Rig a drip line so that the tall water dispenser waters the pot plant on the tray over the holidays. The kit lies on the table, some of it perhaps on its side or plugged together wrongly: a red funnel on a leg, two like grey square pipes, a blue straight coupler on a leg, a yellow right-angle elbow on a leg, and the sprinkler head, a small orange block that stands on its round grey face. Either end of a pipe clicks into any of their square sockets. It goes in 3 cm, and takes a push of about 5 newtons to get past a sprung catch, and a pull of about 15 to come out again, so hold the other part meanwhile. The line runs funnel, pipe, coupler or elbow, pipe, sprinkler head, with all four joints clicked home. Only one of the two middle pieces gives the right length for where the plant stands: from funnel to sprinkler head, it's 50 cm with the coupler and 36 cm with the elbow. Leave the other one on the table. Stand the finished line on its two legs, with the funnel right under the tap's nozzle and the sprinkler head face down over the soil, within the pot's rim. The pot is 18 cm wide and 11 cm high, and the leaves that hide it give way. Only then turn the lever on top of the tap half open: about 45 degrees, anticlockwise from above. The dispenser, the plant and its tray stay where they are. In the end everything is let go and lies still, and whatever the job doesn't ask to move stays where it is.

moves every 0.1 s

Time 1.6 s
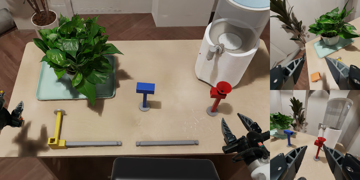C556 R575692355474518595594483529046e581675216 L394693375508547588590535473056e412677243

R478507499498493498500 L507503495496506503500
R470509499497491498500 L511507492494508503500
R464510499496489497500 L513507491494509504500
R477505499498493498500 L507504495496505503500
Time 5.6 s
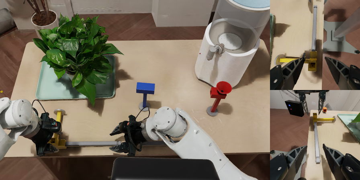C556 R477730351423564502501499600046e576689289 L428728350526596507505506400056e389648271

R494505499499497499500 L501502499498502501500
R494504500500497499500 L501501500499502501500
R496502500
hold
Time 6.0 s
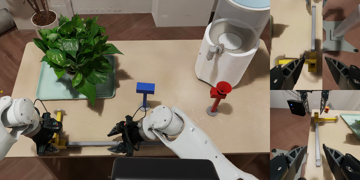C556 R475732351424565499498499600046e574689291 L428729350525597505503505400056e390650272

hold
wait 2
R491510505 L500512505
R482520509501500502500 L499524510500501499500
R480519506 L503526507
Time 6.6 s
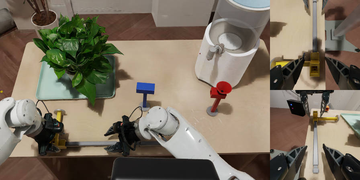C556 R471737353423564499498498600046e570689293 L428735352526596505502505400056e392654274

R483516501 L505522503
R486510500 L505515501
R490507500 L503511501e501501503
R495503501500500500460 L501505502501500500460e499498502
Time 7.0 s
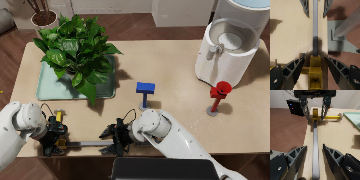C556 R466741353423564499498498600039e566690293 L430740353527596505502505400049e394658275

R498501501500500500460 L499502500500500500460
R500500501500500500468 L499500500500500500460
R500500501500500500485 L499500500500500500475
R500500500500500500485 L499500500500500500475
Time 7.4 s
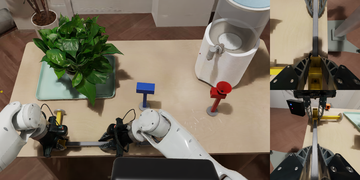C556 R466741353423564499497498600016e565690294 L430741353527596505502505400026e394658275

R500500500500500500485 L499500500500500500475
R503500500
R505500500
R508500500
R509500501
R512501501 L497500500
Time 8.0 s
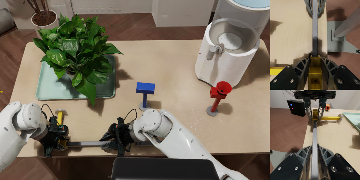C556 R467740353423563499497498600016e566690294 L431741353528596505501504400026e394658275

R515502501 L496500501
R518503502 L494500501
R519505502 L491501501
R513503501 L497500501
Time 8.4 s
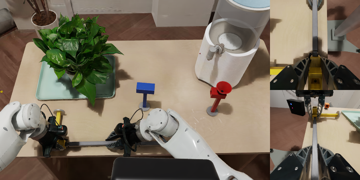C556 R473741354423564499497498600016e570690292 L429741353526596505502504400026e394658275

R507500499
R506499500
R507499500 Le498495502
R508500500 Le498495502
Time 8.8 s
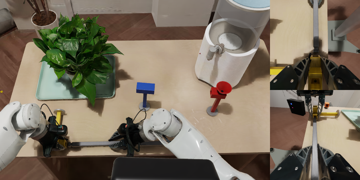C556 R476741354423564499497498600016e572689292 L430741353527596505502505400026e393657275

R508499500
R505499499
hold
hold
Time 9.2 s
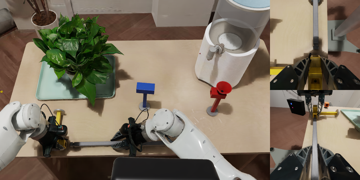C556 R477741354423564499497498600016e573689291 L430741353527596505502505400026e393657276

hold
hold
hold
hold
L500500500500500500530
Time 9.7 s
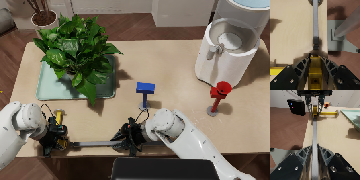C556 R477741354423564499497498600016e573689291 L430741353527596505502504400028e393656276

L500500500500500500530
L500500500500500500524
L500500500500500500506
hold
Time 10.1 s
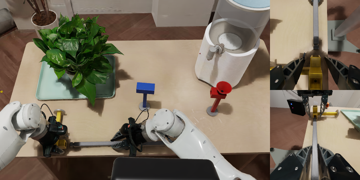C556 R477741354423564499497498600016e573689291 L430741353527596505502505400054e393656276

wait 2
L496487499
L493473498
L480473500500501503509
L470481501500502505509
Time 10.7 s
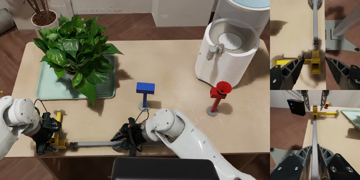C556 R477741354423564499497498600016e573689291 L425732352525597504501504400060e391651275

L472487502500502504505
L471490508499501504500
L468493512499501504500
L466494514500501503500
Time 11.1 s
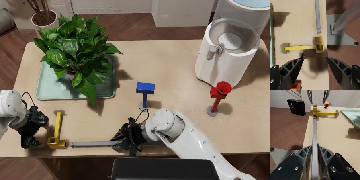C556 R477741354423564499497498600016e573689291 L412728356519598503497504400063e390649277

L478497508
L478498510499499503500
L473498513498500504500e503501516
L469497517499501504500e504499519
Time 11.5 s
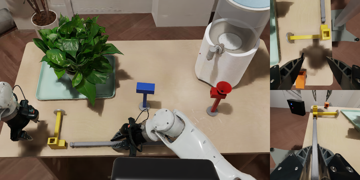C556 R477741354423564499497498600016e573689291 L402726362514599503496503400063e392650282

L478499510
L480500511499500502500
L473499515499500504500
L471498518499500504500
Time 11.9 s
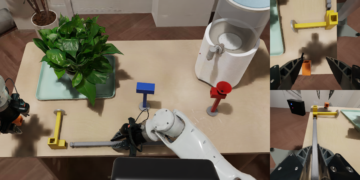C556 R477741354423564499497498600016e573689291 L391726368509600502495502400063e394651288

L481499512
L485502510499500502500e503494515
L484504509499500504500e503492515
L485503507499500504500
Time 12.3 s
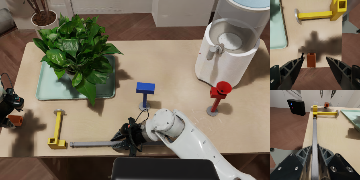C556 R477741354423564499497498600016e573689291 L385726373505600501495502400063e396650294

L489503507
L492502506499500502500
L493502504
L495502504
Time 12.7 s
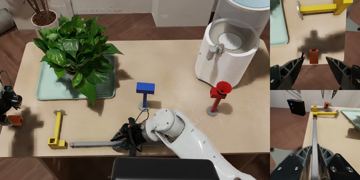C556 R477741354423564499497498600016e573689291 L381726376502600501494501400063e399650299

L494502503499500501500e501493507
L494502503e501492507
L491502501499501502500
L495502501
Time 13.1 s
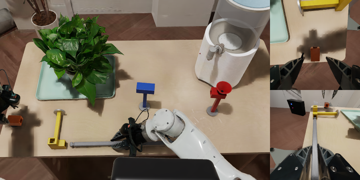C556 R477741354423564499497498600016e573689291 L379727377501600500494500400063e399648301

hold
hold
hold
hold
L500511501
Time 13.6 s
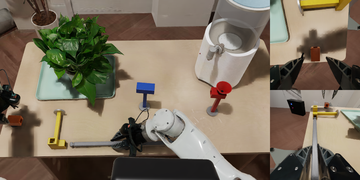C556 R477741354423564499497498600016e573689291 L379727378501600501493501400063e400649302

L499521501
L500524499
L500523497
L500518498
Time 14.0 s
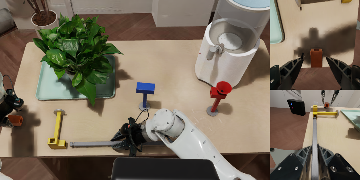C556 R477741354423564499497498600016e573689291 L379736378501600501493501400063e403652304

L500513498
L500506499500499500460
L500503498500499500460
L500501499500500500460
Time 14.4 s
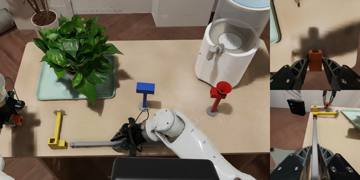C556 R477741354423564499497498600016e573689291 L379738378501600501494501400034e403653305

L499500499500500500467
L499500499500500500467
L499500499500500500467
R500496500 L507487498500499500490
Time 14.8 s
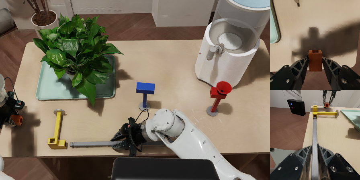C556 R477741354423564499497498600016e573689291 L378738378500600501494501400034e403652304

R500492500 L515474497
R500493501 L511481499
R499490504 L518488498500500500490e490489489
R499484507 L528488493500498500490e488488486
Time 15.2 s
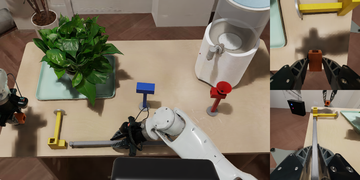C556 R477737354423564499497499600016e574689292 L386730376501600501497501400034e398649299

R498479509501501500490 L531485493
R498486507 L522491494
R499485508 L523490495500500500490
R500480511 L528486493
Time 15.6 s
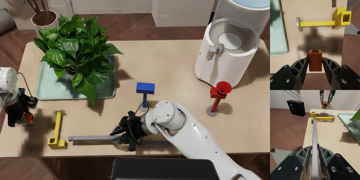C556 R477731356423564499498499600016e574688294 L396726373500600501498501400034e395646294

R499474515 L534484494500500500490
R498482511 L523490496
R499483511 L523490496
R500480511 L527487493500499500490e496489497
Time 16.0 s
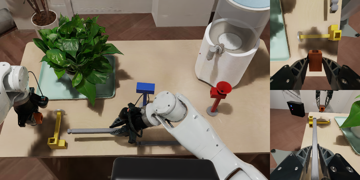C556 R477724361423564499498499600016e573686298 L407721370500600501499501400034e394644292

R500476514 L532485493e496488499
R499482510 L521490495500500500490
R497485508500499500490 L518492496
R497487506 L517492496500499500490
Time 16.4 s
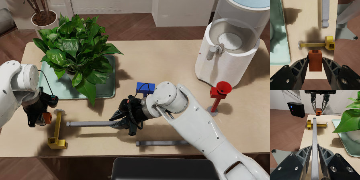C556 R477717364423564499497499600016e573684301 L416717368501600501500501400034e393642292

R497488507 L517492496
R497491506 L513493497500499500490
R498492505 L510494498
R498493504 L508495499e499491503
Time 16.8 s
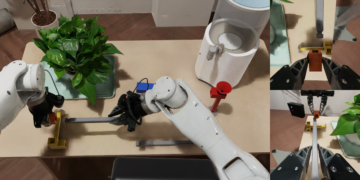C556 R476714366423564499497499600016e572682304 L421715367501600501502501400034e393641292

R498494503500500499490 L508495499e499490504
R498495503 L505496498
R499495503 L506497498
R499496503 L507497499499499500490
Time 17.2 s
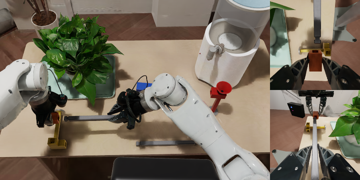C556 R476712367424564498497499600016e571681305 L424713366501600501502501400034e393639293

R499497502 L505498499
R499499502 L503499500
Le499494501
Le499494501
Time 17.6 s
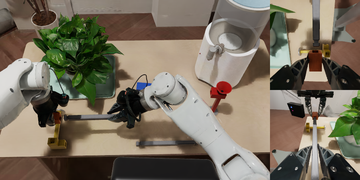C556 R476711367424565498497499600016e571681305 L425713366501600500502500400034e393638294

hold
hold
hold
hold
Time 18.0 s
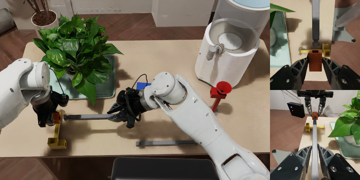C556 R476711367424565498497499600016e571681306 L425713366500600500502500400034e393638294

hold
hold
hold
R496501501499499500490
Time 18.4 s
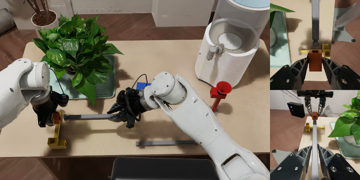C556 R475711367424565498497499600016e571681306 L425713366501600500502500400034e393638294

R492502502498498500490
R493500502
R494499501
R495499500
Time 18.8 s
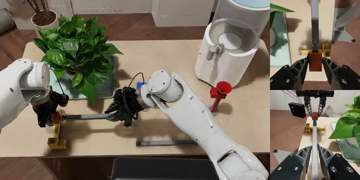C556 R473712368424565496495501600016e568680308 L425713366501600500502500400034e393638294

R494500500
R494500500
R493500500
R493500500
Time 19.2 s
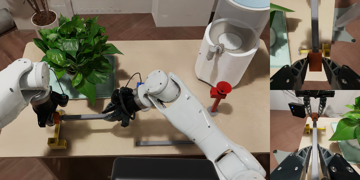C556 R471712368424565496495501600016e567680308 L425713366500600500503500400034e393638294

R494499499
R496499499
R498499500
hold
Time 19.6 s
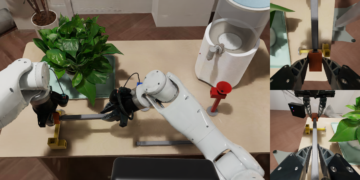C556 R470712368424565496496501600016e566680308 L425713366500600500503500400034e393638294

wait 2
R495499499
R491500499
R491500499
R493500499
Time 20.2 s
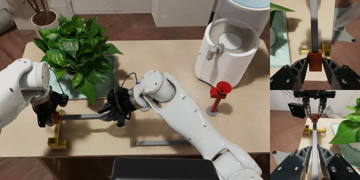C556 R467712368424565496496501600016e564680309 L424713366500600500503500400034e393638294

R492500498
R491500498
R495500499
R496500499
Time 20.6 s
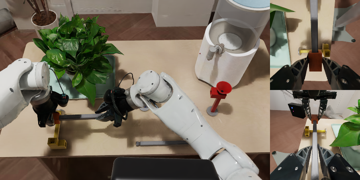C556 R465712368424565496496501600016e562680309 L425713366501600500503500400034e393638294

R495500499
R496500499
R498500499
R498500499
R498500499
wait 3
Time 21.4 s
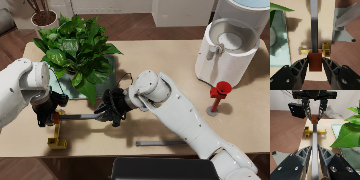C556 R464712368424565496496501600016e562679309 L424713366500600500503500400034e393638294

R499500499499500499531
R499500499499500499531
R500500500500500500524
R503502501500500500506
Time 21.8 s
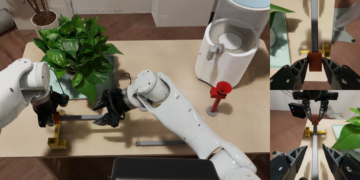C556 R463711367424565496495501600045e561679310 L425713366501600500502500400034e393638294

R503502501
R502501501
hold
R511491501
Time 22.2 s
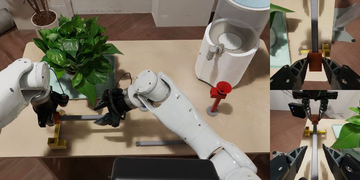C556 R464711367424565495495501600045e562679310 L425713366501600500502500400034e393638294

R522482502
R527479511501502503518
R527481518502503505518
R528483520501503505511
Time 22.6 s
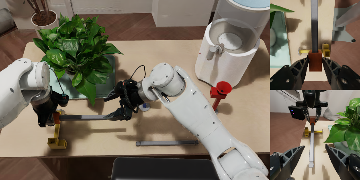C556 R473704371422562497497501600061e568678309 L425713366501600500502500400034e393638294

R518490511500502503500
R519493514501502503500
R523491517501502505500
R530491523501504506500
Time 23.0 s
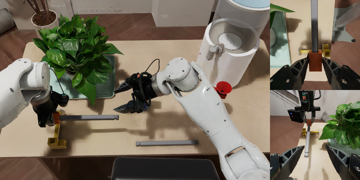C556 R483699377417556501500499600063e573677309 L425713366501600500502500400034e393638294

R521495516500503504500
R522498514500503502500e514493502
R526497516500502503500e516491503
R534497523501503502500
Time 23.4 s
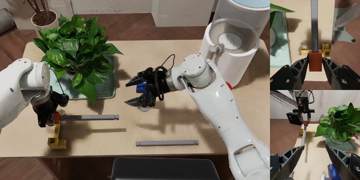C556 R493698383414552503504500600063e578675309 L425713366501600500502500400034e393638294

R522497515
R522499514500502501500
R527500515500502502500
R532501518501503502500
